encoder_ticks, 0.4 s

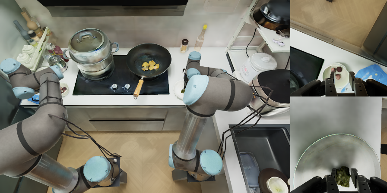R joints 76 -66 106 -119 -92 -101, 537 -288 30, -19 1 -98, -98 5 19, 36. L joints 117 -77 99 -123 -96 7, 491 649 194, 21 0 -98, -33 94 -7, 34. Camera -97 48 1067, 50 -2 -87, -5 -100 0
2909,1297,3252,695,1000,897,36,3378,1174,3178,647,961,2126,34

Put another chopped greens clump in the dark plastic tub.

2908,1299,3254,690,1000,896,25,3378,1174,3178,647,961,2126,34
